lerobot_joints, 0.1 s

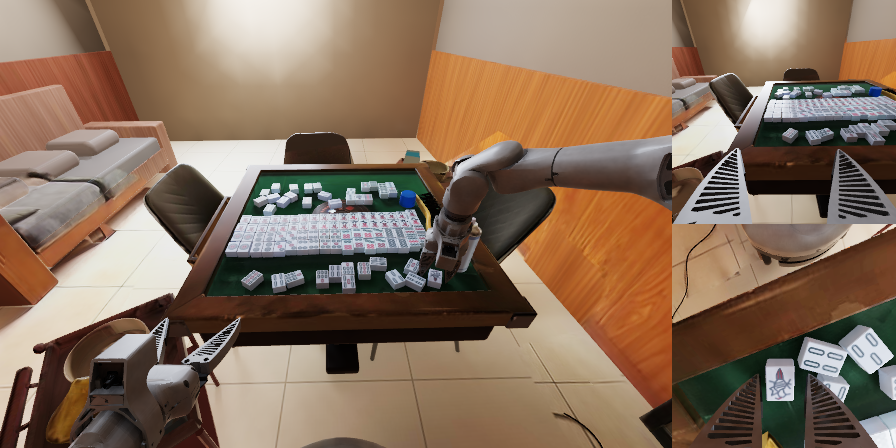R joints 43 -44 -115 -76 -19 32 56, 596 -262 6, 16 -5 -99, 35 94 1, 57. L joints 128 -4 -9 -163 -4 17 -6, 343 269 141, 93 2 -37, 2 -100 -2, 119. Base. Camera 49 25 583, 81 0 -59, 0 -100 0
{"right_j1.pos": 43.1, "right_j2.pos": -44.4, "right_j3.pos": -115.4, "right_j4.pos": -76.2, "right_j5.pos": -19.3, "right_j6.pos": 31.5, "right_j7.pos": 56.2, "right_grip.pos": 48, "left_j1.pos": 127.6, "left_j2.pos": -4.2, "left_j3.pos": -8.6, "left_j4.pos": -163.0, "left_j5.pos": -4.2, "left_j6.pos": 16.9, "left_j7.pos": -5.7, "left_grip.pos": 99, "forward.pos": 0.0, "left.pos": 0.0, "turn_left.pos": 0.0}

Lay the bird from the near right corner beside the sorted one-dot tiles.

{"right_j1.pos": 43.0, "right_j2.pos": -44.4, "right_j3.pos": -115.4, "right_j4.pos": -76.2, "right_j5.pos": -19.4, "right_j6.pos": 31.4, "right_j7.pos": 56.1, "right_grip.pos": 47, "left_j1.pos": 127.6, "left_j2.pos": -4.2, "left_j3.pos": -8.6, "left_j4.pos": -163.0, "left_j5.pos": -4.2, "left_j6.pos": 16.9, "left_j7.pos": -5.7, "left_grip.pos": 99, "forward.pos": 0.0, "left.pos": 0.0, "turn_left.pos": 0.0}
